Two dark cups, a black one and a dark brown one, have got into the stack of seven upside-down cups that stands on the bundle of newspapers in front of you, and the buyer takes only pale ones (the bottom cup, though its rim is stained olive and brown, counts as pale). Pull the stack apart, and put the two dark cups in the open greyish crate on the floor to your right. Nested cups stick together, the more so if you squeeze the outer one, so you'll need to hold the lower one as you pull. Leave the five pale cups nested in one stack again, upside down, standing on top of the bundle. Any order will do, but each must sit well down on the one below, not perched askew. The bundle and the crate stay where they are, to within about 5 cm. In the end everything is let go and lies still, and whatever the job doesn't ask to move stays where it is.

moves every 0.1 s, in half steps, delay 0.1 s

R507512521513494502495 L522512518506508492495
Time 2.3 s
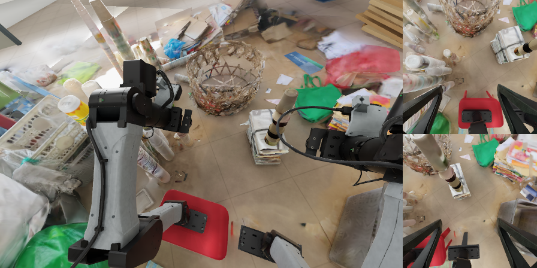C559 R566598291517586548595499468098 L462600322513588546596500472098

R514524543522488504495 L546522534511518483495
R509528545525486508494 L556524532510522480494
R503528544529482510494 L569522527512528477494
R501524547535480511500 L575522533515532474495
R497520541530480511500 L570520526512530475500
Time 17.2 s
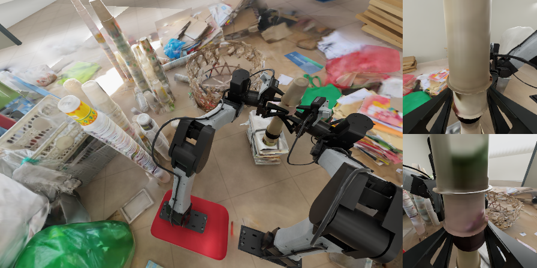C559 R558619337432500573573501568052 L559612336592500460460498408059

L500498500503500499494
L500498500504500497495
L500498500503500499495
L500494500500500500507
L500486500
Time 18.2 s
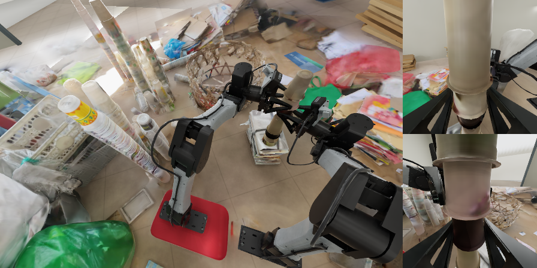C559 R558619338432500574574501568051 L560607337592501460460494408058

L492400489511500492500
L491424487508500493500
L489448486504500496500
R512500490 L491458487
R523500480500502500500 L491458487
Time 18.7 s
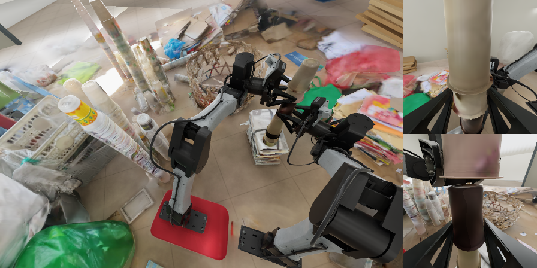C559 R558619337431500573573501569051 L561599338592500461461496408058

R541500462496518498500 L491458487506500496500
R549502451495534497500 L491458487506500496500
R552500445497544492500 L491460487506500496500
R556502450498550490500 L492470489506500496500
R551514460495554493500 L496518494
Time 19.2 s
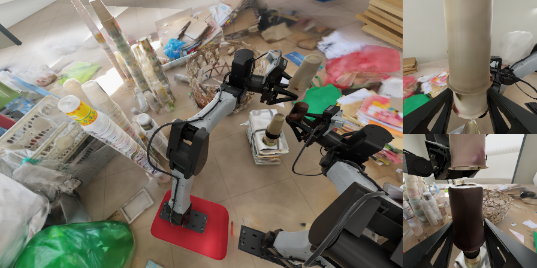C559 R565618327443503582582502557051 L560594336592500461461497408058

R543522468493556496500 L501564498
R534524477492558498500 L503600499494500504500
R535524479491560500500 L503620499490500506500
R535524479493562501500 L504626502487500509500
R533524478492562503500 L505634503484500510500
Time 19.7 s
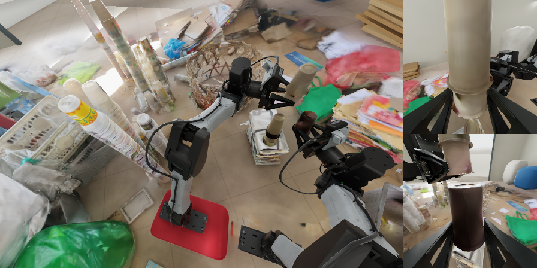C559 R568620319472507596596499528051 L559600335592499461461505408058

R529526481491560505500 L508640506484500510500
R529526483492556507500 L508642506480500513500
R529526486492548507500 L508630506479500514500
R529530481491552509500 L504598504483500512500
R526532475491556509500 L503574504487500509500
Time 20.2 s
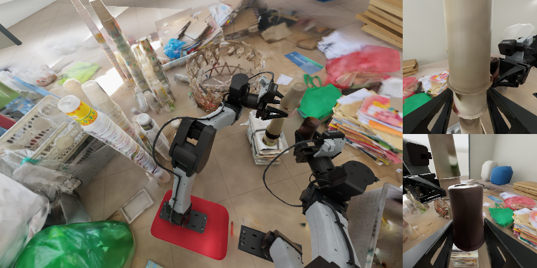C559 R570622314504509599600499496051 L559615335592499460460503408058

R525530472492556507500 L504564502488500507500
R531528473493554505500 L504564502487500509500
R532528476492550507500 L503568504484500510500
R529526481492538507500 L503568504483500512500
R527524482495534506500 L503556504487500509500
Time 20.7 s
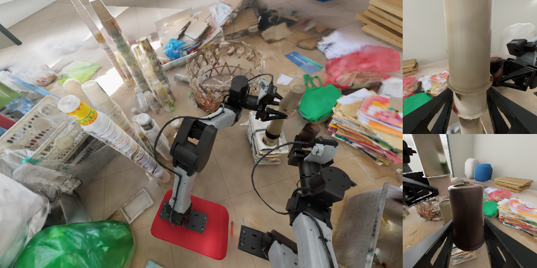C559 R570624310527512596596499473051 L559618335592499460460502408058

R522524482495534506500 L502530501493500505500
R517526479495534506500 L500508500
R518524478495536506500
R518522482495528506500
R518522487496522504500
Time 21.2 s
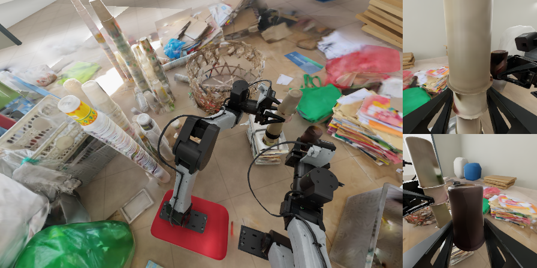C559 R571626308542513590591499458051 L560623335592500460460496408058

R515520492496514504500
R512518495496510504500
R508516497496508504500
R505516498496506504500
R504514500496504504500
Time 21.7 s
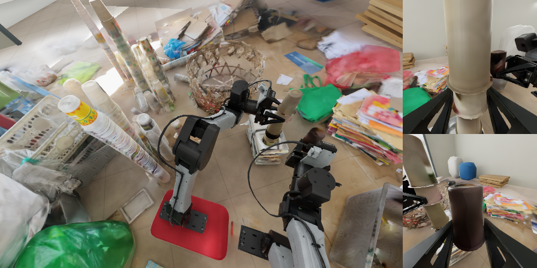C559 R572626306547513587588499453051 L560623335592500460460496408058

R503514499
R502510501
R500504500
hold
hold
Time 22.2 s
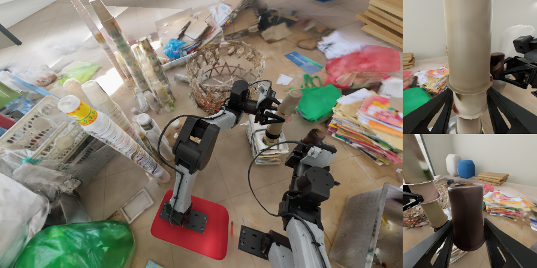C559 R573628306548516586587499451051 L560623335592500460460496408058

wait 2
L495498502
L491498505
L491498505
L492498503
L493498501
L493498501
L495498502
L495496502
L495496502
L496496500
L496496500
L496496500
L497496501
L497494501
L497494501
L497494501
L497496501
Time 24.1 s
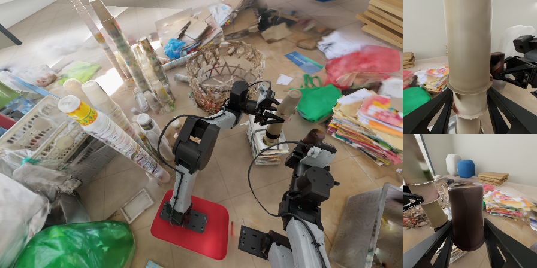C559 R573628306548516586587499451051 L559624335592501461461496408058

L498494499
L498496499
L501496498
L500496500
L500496500
L500496500
L500496500
L500496500
L500496500
L500496500
L500502500
L500508500
L497512501
L497520501
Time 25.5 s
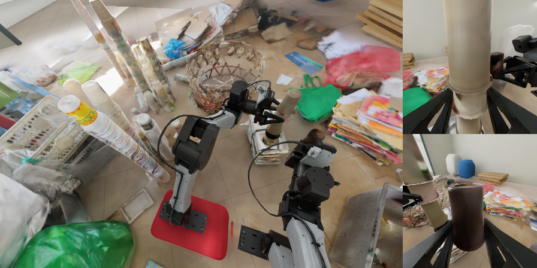C559 R573628306548516586587499451051 L559623335592500460460498408058

L497526501
L500530500
L500536500495500502500
L500542500494500504500
L501548503488500507500
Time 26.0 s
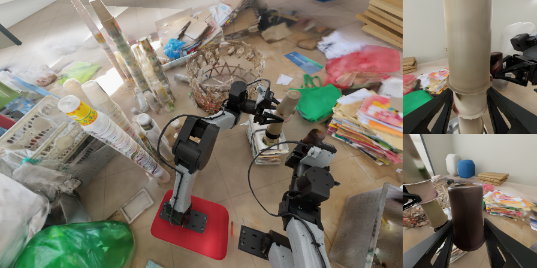C559 R573628306548516586587499451051 L559623335592499460460503408058

L503556504487500509500
L503560504488500507500
L503562504488500507500
L503568504485500508500
L503570504484500510500
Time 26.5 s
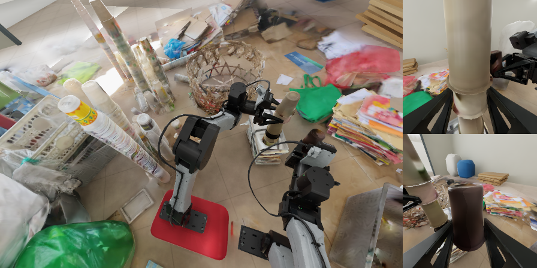C559 R573628306548516586587499451051 L558624335592499460460505408058

L503568504484498510500
L503568504484498510500
L504568506487498509500
L504568506487498509500
L504574506487498509500
